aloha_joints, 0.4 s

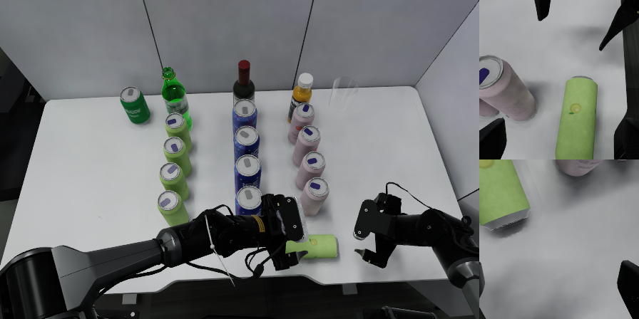R joints -7 65 -28 20 45 -91, 200 -280 120, 28 22 -94, 91 -37 18, 99. L joints -63 95 -60 -31 15 50, 185 -107 185, 19 -70 -69, -98 -14 -13, 88. Camera -3 11 870, 46 -1 -89, -2 -100 0
[-1.108, 1.657, -1.045, -0.544, 0.256, 0.874, 0.88, -0.118, 1.127, -0.494, 0.353, 0.794, -1.595, 1.00]

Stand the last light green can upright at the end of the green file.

[-1.113, 1.879, -1.238, -0.437, 0.451, 0.878, 0.88, -0.358, 1.022, -0.486, 0.340, 0.815, -1.595, 1.00]
